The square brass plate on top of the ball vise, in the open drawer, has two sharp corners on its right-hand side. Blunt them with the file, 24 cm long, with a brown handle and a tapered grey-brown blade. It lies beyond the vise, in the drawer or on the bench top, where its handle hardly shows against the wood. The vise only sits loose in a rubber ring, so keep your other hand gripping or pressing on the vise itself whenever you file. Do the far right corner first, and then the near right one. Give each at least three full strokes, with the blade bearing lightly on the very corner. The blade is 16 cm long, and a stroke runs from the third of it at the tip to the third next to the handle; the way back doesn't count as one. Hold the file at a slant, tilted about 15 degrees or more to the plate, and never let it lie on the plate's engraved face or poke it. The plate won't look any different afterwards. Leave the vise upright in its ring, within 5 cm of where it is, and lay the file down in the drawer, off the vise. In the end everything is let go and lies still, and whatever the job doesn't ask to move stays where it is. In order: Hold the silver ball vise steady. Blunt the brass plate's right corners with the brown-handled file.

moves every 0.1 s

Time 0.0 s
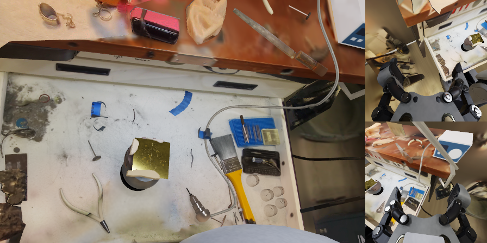C563 R658632319457525587589496545121e642652211 L443627281528560575594500465121e459629177

L501501502e500500501
L502505506501501499500e499502502
L505511513501502498500e498503505
L508517520501503498500e497505508
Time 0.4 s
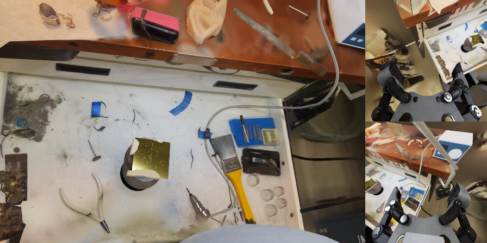C563 R658632319457525587589496545121e642652211 L444630285530559575593499463121e459629178

L514522525501504498500e496506511
L520527529502506497500e496507512
L526532531502508497500e496508514
L533536532501509497500e495508516
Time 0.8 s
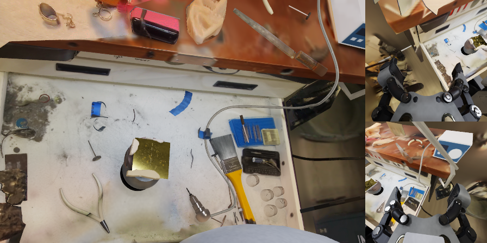C563 R658632319457525587589496545121e642652211 L452642297538556574590498456121e458632183

L542539531500511498500e495509517
L550541528500513499500e495508518
L556542524501515499500e496508518
L562543518501517499500e496508518
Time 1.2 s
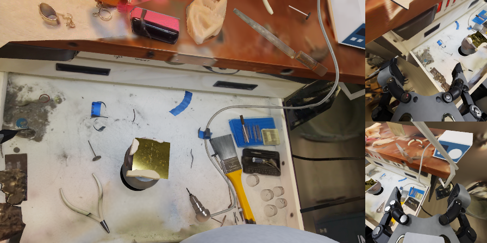C563 R658632319457525587589496545121e642652211 L472658307551555566580498440121e456635189

L566543510500518500500e496507518
L569542502500519500500e496506517
L569539495500519500500e497505516
L566537488499519501500e497505515
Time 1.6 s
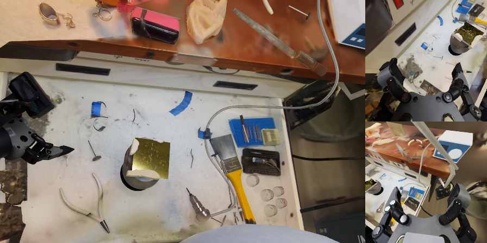C563 R658632319457525587589496545121e642652211 L498674307566555551562499422121e455638196

L561533483499519501500e497504514
L554529479500518501500e497503512
L545525478500515501500e498502510
L536521479499513500500e498501508
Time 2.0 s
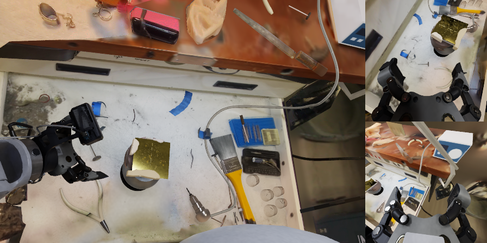C563 R658632319457525587589496545121e642652211 L518685299575556535542500409121e454639200

L525515483499510500500e499501506
L514509490500505500500e499500503
L506503496e499500501
L500502499
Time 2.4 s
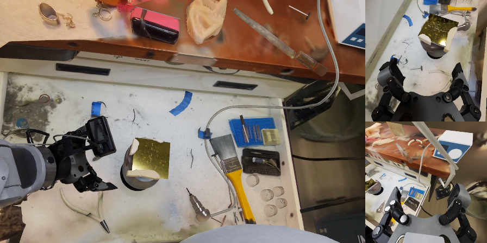C563 R658632319457525587589496545121e642652211 L524688295578556530536499407121e454639202

hold
hold
hold
hold
R491492493497499498476
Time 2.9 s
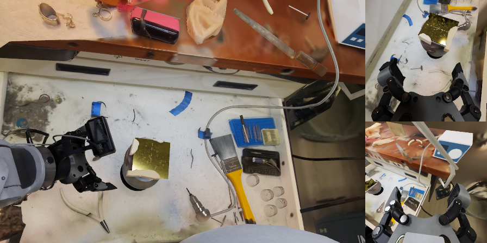C563 R658631319457525587589497545118e644651210 L523688295577556530536499407121e454639202

R482484486493497497476
R471473480490495493460e539470471
R465468477487495491466e550459471
R459467477485493489460
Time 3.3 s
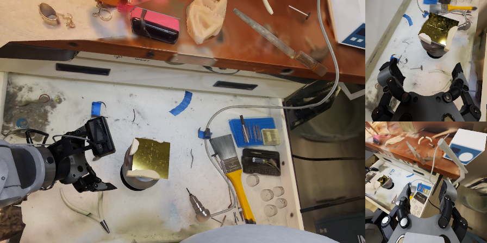C563 R646620311455541579587499550069e656641202 L523689295577556530536499407121e454639202

R459467479486493489471
R475479489493495493483e533467503
R492492497499498496494e515482496
R501502499
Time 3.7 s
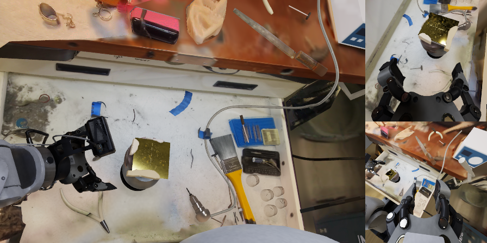C563 R638613307454551573584498554046e668630203 L523689295577556530536499407121e454639202

hold
hold
hold
R492499505497497497500
R485499509495494494500
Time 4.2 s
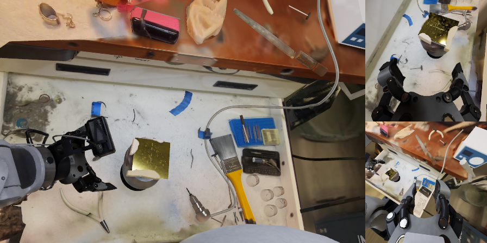C563 R637613308454554571583497556046e671627205 L523689295577556530536499407121e454639202

R477500515493490491500
R475501520491489490500e537445532
R475501523491488489500e535435538
R478505523490487488500
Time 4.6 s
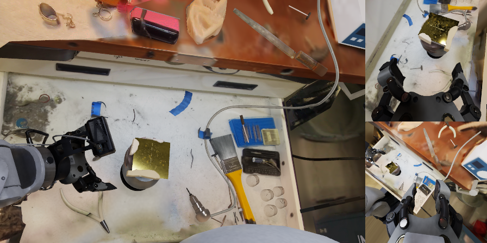C563 R628613315452567557573494568046e683607218 L523689295577556530536499407121e454639202

R481506524489488488500
R483506526490488488500
R485507528490488488500
R488508529490488488500
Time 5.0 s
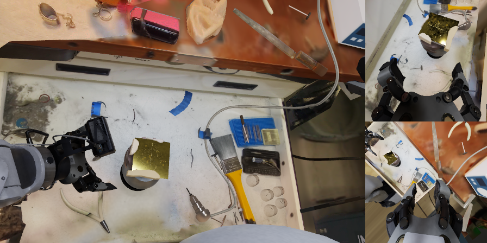C563 R622615326455581539559494580046e686584236 L523689295577556530536499407121e454639202

R493510530490489488500
R497511528491490489500
R499509520494493492500
R503509515496496494500
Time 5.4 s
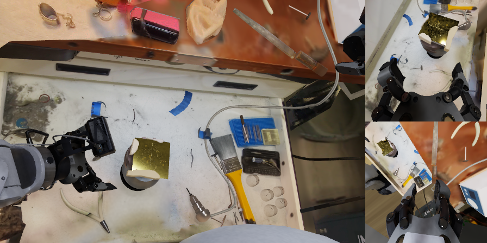C563 R621617335462589526548495588046e680569251 L523689295577556530536499407121e454639202

R507509513496497496500
R508509511496497497500
R506507509497498497500e491488510
R505506507498498497500e492488507
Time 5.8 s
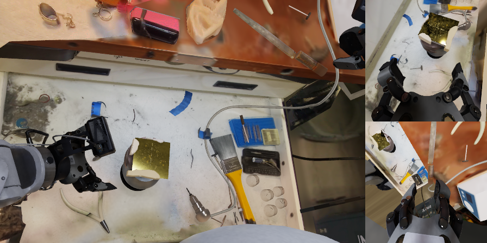C563 R623620339464591520544498590046e677565256 L523689295577556530536499407121e454639202

R505503506
R504502506499499499500
R504503505498499499500
R504505505498499498500
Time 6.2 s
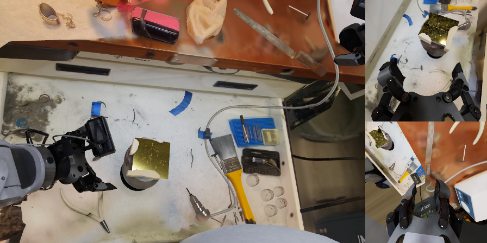C563 R625621341466592518542498591046e675563258 L523689295577556530536499407121e454639202

R504505504
R502503502
R502502501e497494501
Re498494500
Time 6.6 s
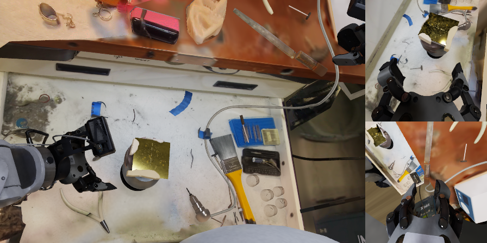C563 R625622342466593517542498591046e674562259 L523689295577556530536499407121e454639202

R502499500
hold
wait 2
R501503501 L502501500500503498500
R501508501 L504502500501506496500
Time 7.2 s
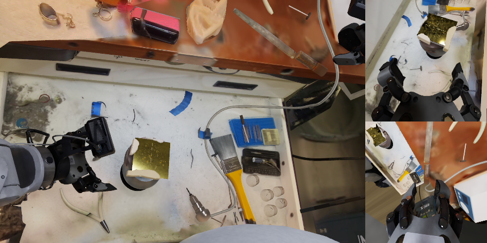C563 R625622342467593518542498591046e673562259 L524689295579554527533499406121e453639203

R500513501 L506504502502509494500e486495522
R500517500499499500500 L508505502502510493500e483494527
R500513500 L503506501501507497500
R500513500 L506505501501507495500
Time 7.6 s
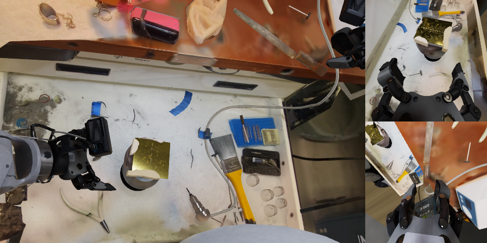C563 R625627343466593517541498591046e673563260 L526690295587546519522499402121e449638211

R500514501 L510505501501510493500e491496529
R500512500 L507505502501507496500e488492527
R500510500 L507505502501505498500
R500510500 L512506500501506496500
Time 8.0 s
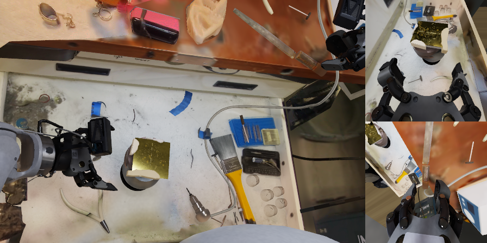C563 R625630343466593517541498591046e673564261 L530692295591540511512499401121e447636220

R500511500 L515506501501506495500
R500511499 L514505502501505496500e498497524
R500507499 L509503501500503498500e492491521
R500506499 L506504500
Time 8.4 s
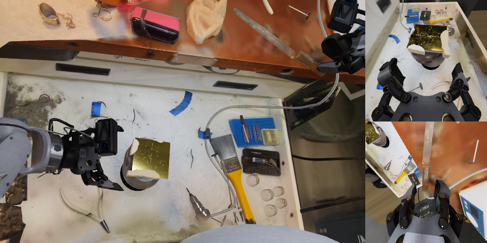C563 R624633343466593517541498591046e674565261 L534694295593536506507499400121e447636227

R500506500 L509504500
R500506500 L511503501500501499500
R500506500 L511502501e497495515
R500505500 L509502501e494492516
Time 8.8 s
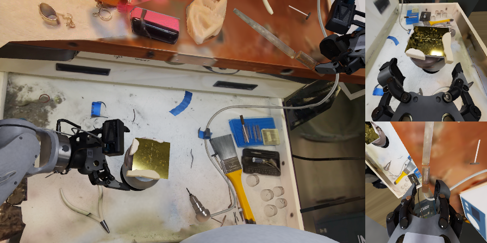C563 R624634344466593517541498591046e673565261 L538695296593535506507499400121e447636230

R500505500 L506503499
R500505500 L507503500
R500505499 L507502501
R500505499 L507501501500501499500e498495512
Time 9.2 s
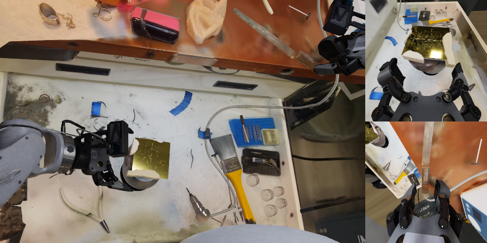C563 R624635344466593517541498591046e673565261 L540696296594535505506499400121e447635232

R500504500 L506501501e496493514
R501504500 L504502500
R501504500 L504501500
R501503500 L504501501
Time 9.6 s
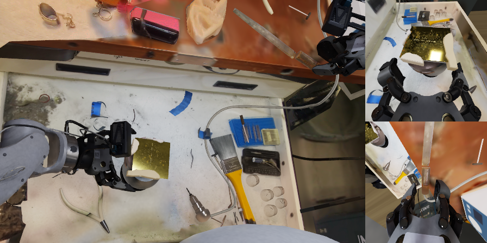C563 R624636344466593517541498591046e673566262 L541697296594535504505499400121e447634235

R500504500 L505500501e499496509
R500505500 L505501501e498495510
R500506500e502506500 L504501500
R500506500 L504501500
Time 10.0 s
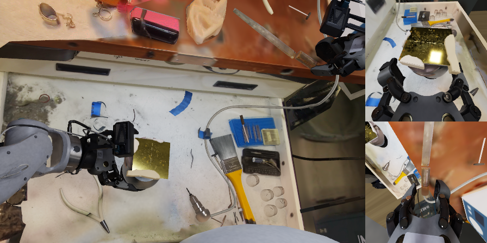C563 R624637344466593517541498591046e674566262 L543698296594535504505499400121e446633238

R500506499 L505501500
R500505500 L506501500
R500504500 L506501501e500497508
R500504500 L504500501e499496509
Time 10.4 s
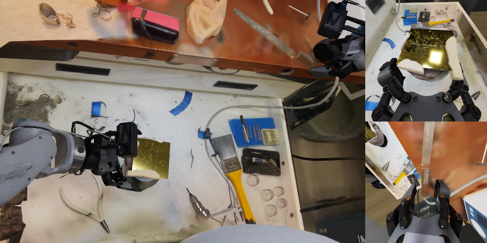C563 R624639344466593517541499591046e674567262 L545698296594535505505499400121e447633239

R500502500500500501460 L501500500501501500460
R500502500500500501460 L500500500501500500460
R500501500500500500468 L500500500500500500460
R500501500500500500481 L500501501500500500460
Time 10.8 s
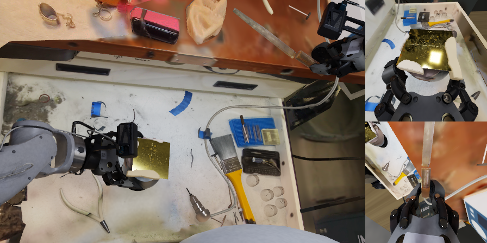C563 R624639344466592517541499591021e674568262 L545698296594534504505499400108e447632240

R500501500500500500481 L501501501500500500460
R500501500500500500481 L500501501500500501460
L500500501
hold
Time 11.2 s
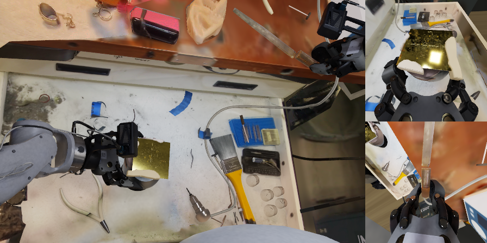C563 R624639344466592517541499591021e674568262 L545698296594535504505499400108e447632240

hold
hold
R498488497
R496475495
R490462483500498502490
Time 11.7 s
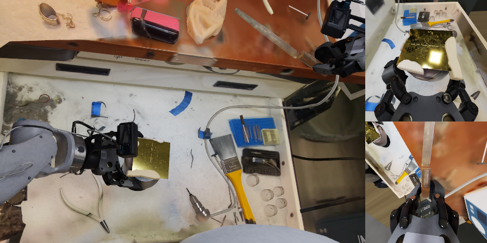C563 R623635341466593515541501591021e675567260 L545698296594535504505499400108e447632240

R485456472500497504490
R485469467500497506490
R487483467500497506490
R488492465499497506490
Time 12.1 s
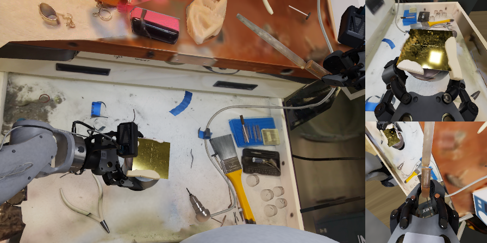C563 R617626328459591511537505593021e679568252 L545698296594535504505499400108e447632240

R488499466499496506490
R489507467498496507490
R490511467498496507490
R491515469498496507490
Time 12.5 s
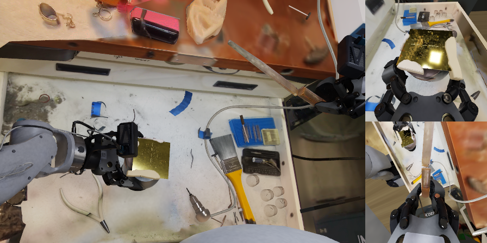C563 R612630314451587506531511595021e683575245 L545698296594535504505499400108e447632240

R492519472498496507490
R492523473497496507490
R493526475497496507490
R494529478497496507490
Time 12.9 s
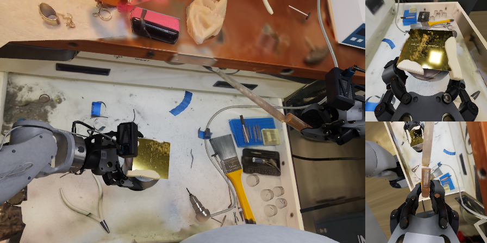C563 R609639304443582500524516596021e686583239 L545698296594535504505499400108e447632240

R495531479497496506490
R497518487498498504490
R498519490498498504490
R497526491498497505490
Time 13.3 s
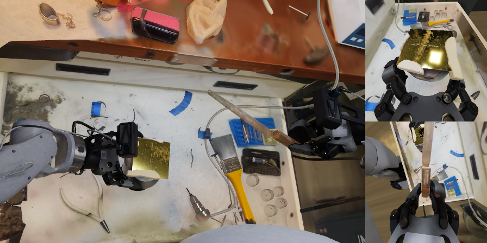C563 R608649299438578496518520596021e686587236 L545698296594535504505499400108e447632240

R498535486496497505490
R499521491498499503490
R499522494498499502490
R498528496499498504490
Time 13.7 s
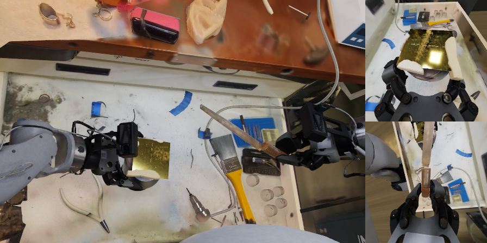C563 R607660296434575493515522596021e686588236 L545698296594535504505499400108e447632240

R500537492497497504490
R500523493497498502490
R500523495497498501490
R498529499499498503490
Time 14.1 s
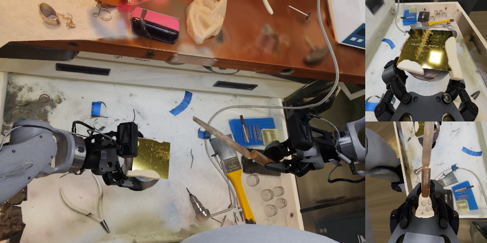C563 R606671295431571490511525596021e685587242 L545698296594535504505499400108e447632240

R500538497498497502490
R500524496498498501490
R499524498498498501490
R497530502e488497531
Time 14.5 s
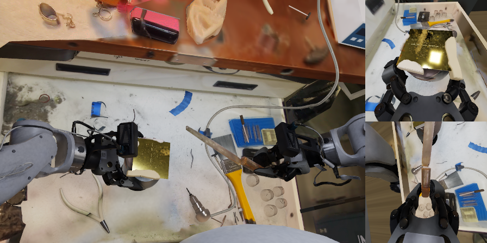C563 R605682294429569487509527596021e683586250 L545698296594535504505499400108e447632240

R498535501498498501490e485498535
R500523498
R498519499
R495517501
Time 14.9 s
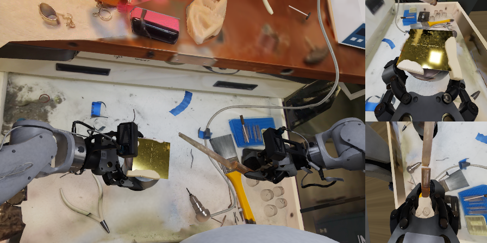C563 R605692294428568485507529596021e678587260 L545698296594535504505499400108e447632240

R494516501e486497524
R495512501e485494523
R497510501
R497507503
